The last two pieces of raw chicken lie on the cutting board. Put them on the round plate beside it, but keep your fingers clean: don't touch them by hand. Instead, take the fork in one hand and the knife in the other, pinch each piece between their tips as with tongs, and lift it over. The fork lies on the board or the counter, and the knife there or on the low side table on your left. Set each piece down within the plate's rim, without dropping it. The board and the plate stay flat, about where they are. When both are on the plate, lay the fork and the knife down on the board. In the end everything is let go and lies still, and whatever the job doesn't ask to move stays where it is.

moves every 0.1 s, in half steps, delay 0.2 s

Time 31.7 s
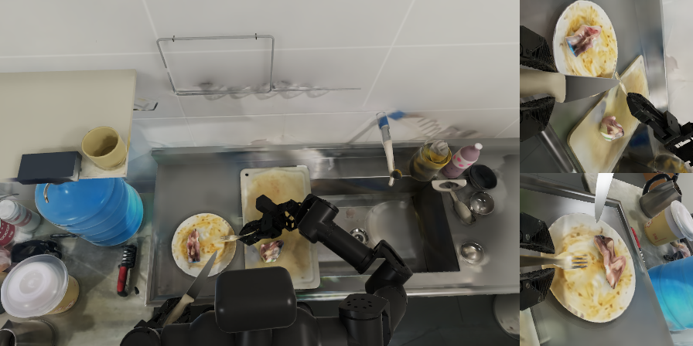C567 R484824330424563483506534594019e590764285 L442814276548551572585492448032e398713181

R550498528507484492490 L542498494
R548498529506484493490 L543498496502502501490
R555496525506476493490 L555502491502504501490
R550500529507484492490 L543500496
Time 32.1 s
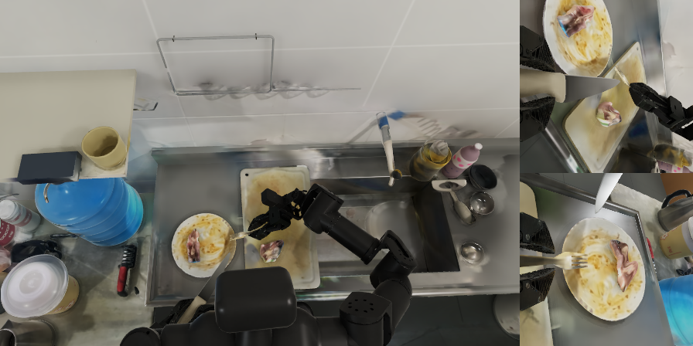C567 R492823333429565473492531595019e592758290 L452813274550550570583493445032e400714180

R548496529508482494490 L543502496502502501490e525514487
R557496525508474494490 L556506494503504503490e530520484
R550500528506484493490 L543504496
R546498526506484493490 L542506498502500501490
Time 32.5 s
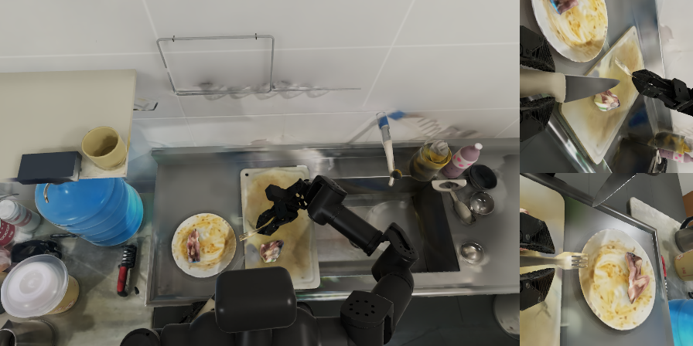C567 R501822336437568463476528593019e592754295 L464813272553549569581495441032e403716179

R556498523506474493490 L554514493501504502490
R543498525506482493490 L541510496
R536498525506486495490 L534518498502500501490
R539498518506482495490 L537526494501502502490
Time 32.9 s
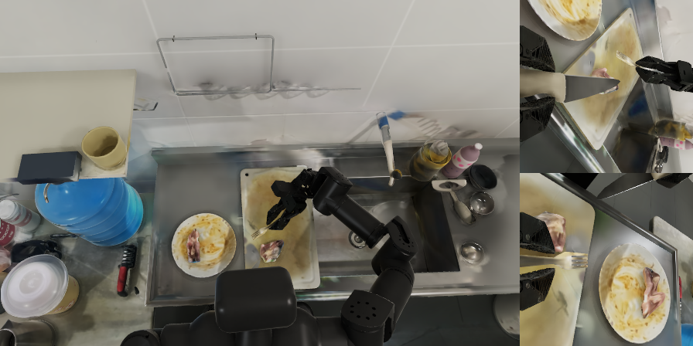C567 R510821339446572456462525589019e592750299 L475814270556548567578496438032e408721177

R540500520506486495490 L537528494
R528500517505490497490 L523520499500500500490
R519502514503494497490 L511524499
R512504510 L500528500
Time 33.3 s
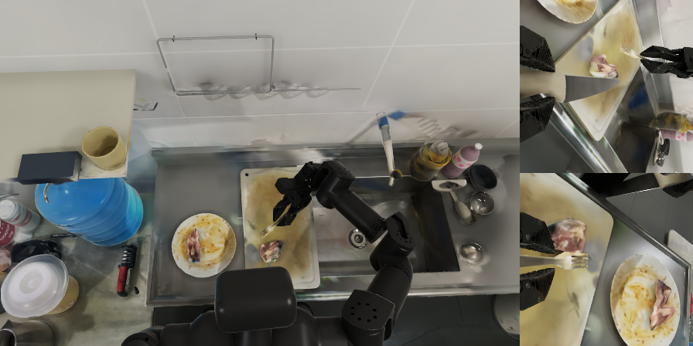C567 R517821342453574453452523584019e590748302 L483818269557548567577497436032e411726176

R507504506 L498528501
R509504505 L498522501499498502490
R509502505502500499490e505488506 L498518501
R509504505e504486507 L496516501
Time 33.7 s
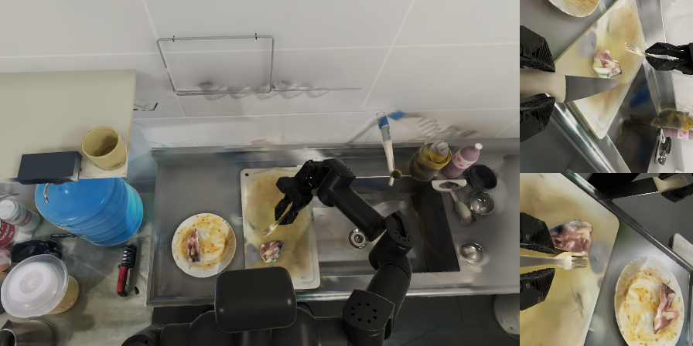C567 R518821343455575452450523583019e589748303 L485822269558548566576497436032e412730177

R510502507 L496516501
R508502509501500498490 L496516501
R506502508 L496516501499498502490
R505500506 L493514502
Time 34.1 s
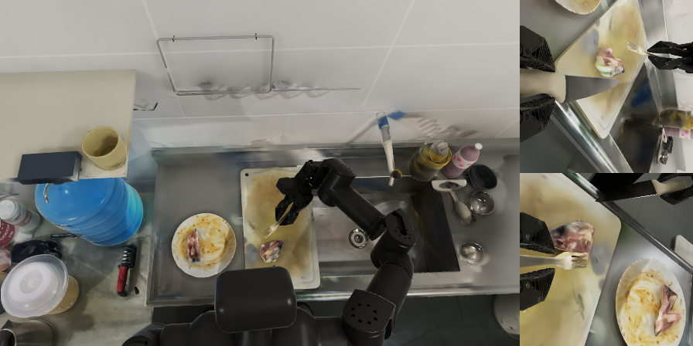C567 R519821343456576452449523583019e590746303 L486824269558548566576497435032e413732177

R505500504 L493510502
R505502504 L493506502
R503502503 L491504502
R503500503 L491506502
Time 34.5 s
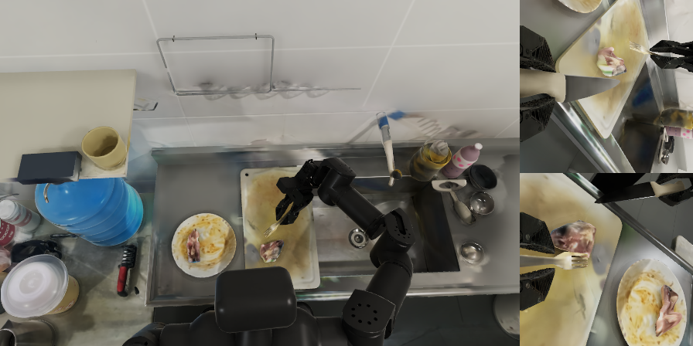C567 R519821343456576452449523583019e590746304 L486825269558548566576497435032e413733178

L491506502
L494504500
L496502501
hold
hold
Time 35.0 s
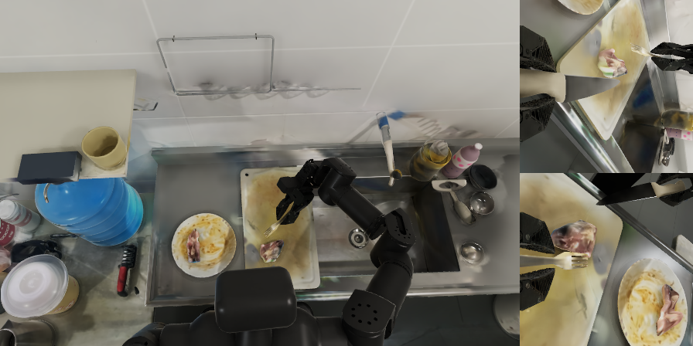C567 R519821343456576452449523583019e590746304 L485826269557548566577498436032e413733178

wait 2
R498512501499498502490 L498512501
R498522501 L498522501502502501490
R495536494497498503490 L498536506
R497544491 L500540506
R498536491 L502530507
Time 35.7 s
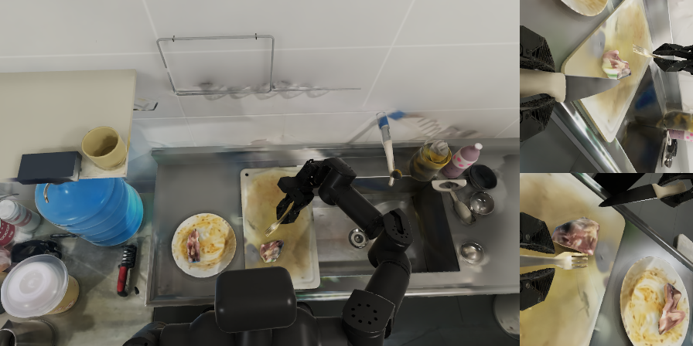C567 R520824344456576452448522583019e588747304 L484829269557548567577498436032e413735178

R498526487 L503522509
R498522485 L503518511
R501522484 L500516513
R503514484 L500508513
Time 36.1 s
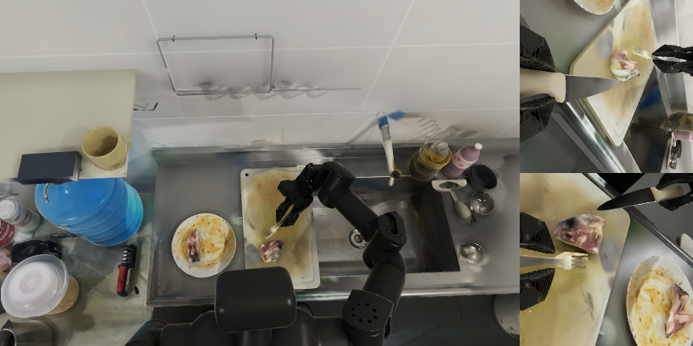C567 R520830343455575451448523582019e585749304 L484835270557548567576499436032e414740180

R503508484 L500504513
R503504484 L500502513
R502504486e511492499 L501502511
R500502487e511492499 L499500510
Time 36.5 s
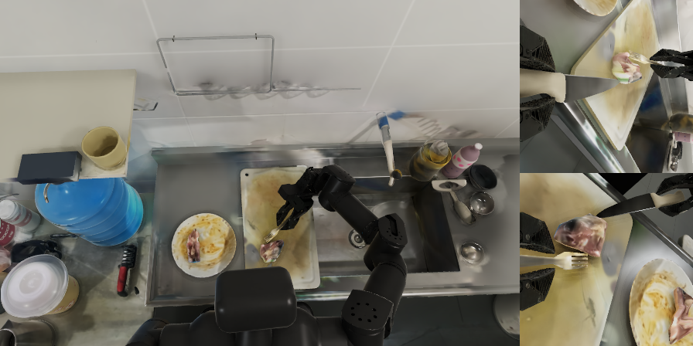C567 R520833341455575451448523582019e586750302 L483837272557548567576498436032e415743181

R503498489 L498498512
R501496490 L498498512
R501500490 L501496511
R498502491 L502498507
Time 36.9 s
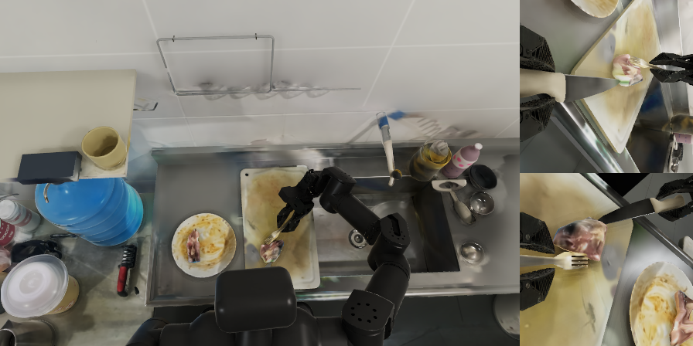C567 R521833339455575451448523582019e588749302 L483838274557548566576498436032e415744182

R498502493 L501496504
R498500493 L501496504
R498500493 L501496504
R498500493 L501496504
R499500496 L501496504
L501496504
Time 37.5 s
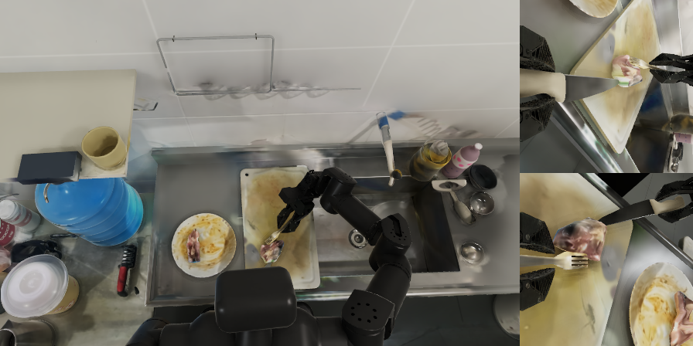C567 R521833338455575451448522582019e589749302 L483838275557548566576498435032e415744182

L499498504
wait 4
R501496498 L499494502
R499490498 L499488502
R498484499 L498482501
R498480501 L493482502
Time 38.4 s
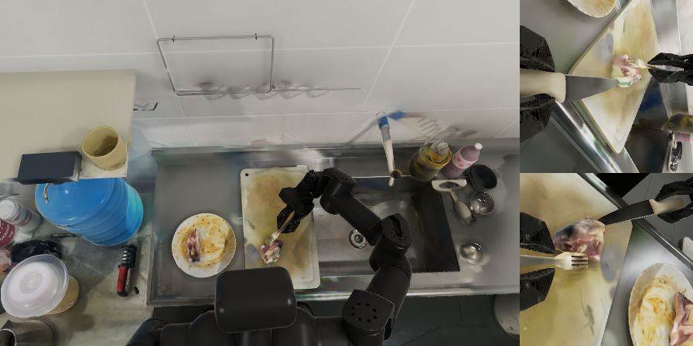C567 R520832338455575451448523582019e589749301 L483837275558548566576498435032e414744182

R493478502 L486482504
R489480503 L480484504499500502490
R491486503 L480488504
R493490502502502501490 L484494504
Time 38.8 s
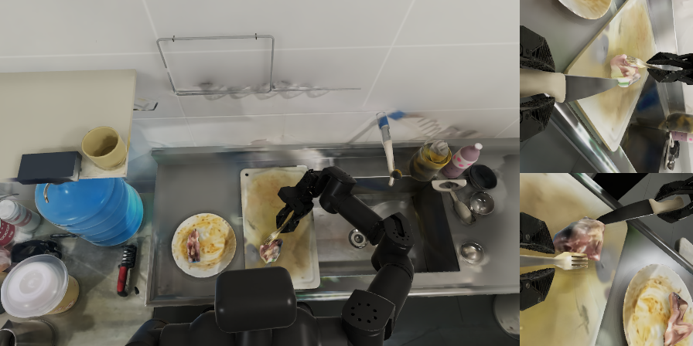C567 R519829337455575451448523582019e590748301 L482833275558548566576498435032e413741181

R493492502 L486496504500500500490
R494494500 L488498505
R496496501 L491498503
R498496501 L495500503
